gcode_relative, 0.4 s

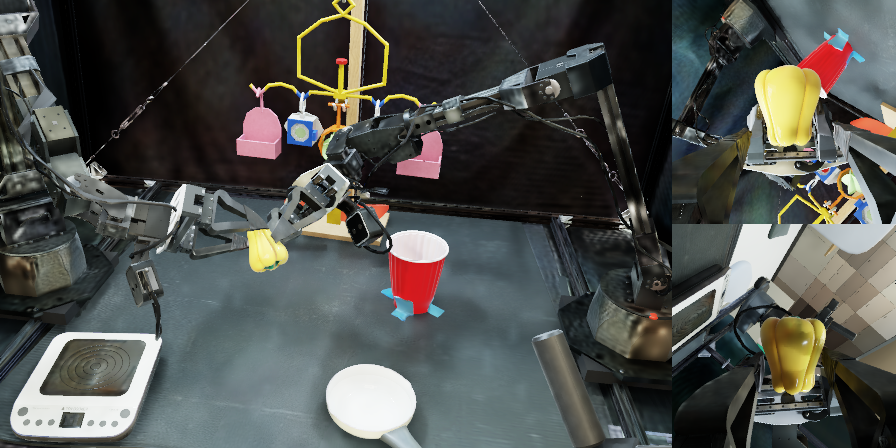R -97 63 197, -86 37 -35, -50 -48 72, 42. L -102 88 209, 31 -88 -35, 53 47 -71, 62. Camera -808 -98 618, 88 9 -47, 12 -99 4

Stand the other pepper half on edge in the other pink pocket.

T1 G91 G1 X-0.1 Y0.0 Z0.5 A0.0 B0.0 C0.0 S0.0
T2 G91 G1 X-0.1 Y-0.2 Z-0.1 A-0.1 B-0.4 C0.1 S6.0
